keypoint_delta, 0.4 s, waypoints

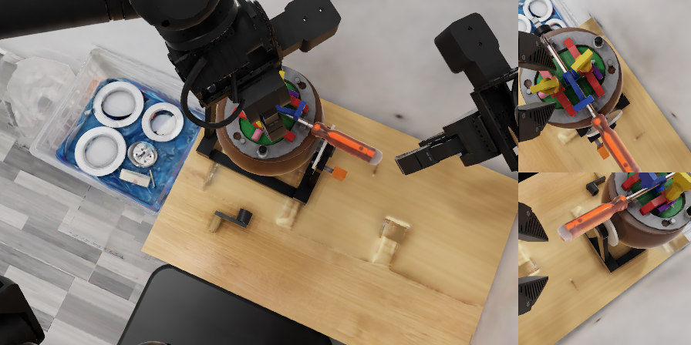R 232 647 175, -25 97 4, 84 19 51, 43. L 7 626 234, 9 99 10, 49 4 -87, 40. Camera 884, 0 97 23, 100 0 0

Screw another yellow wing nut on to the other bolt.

R500500500496500497504501502 L499498502503501497498500504
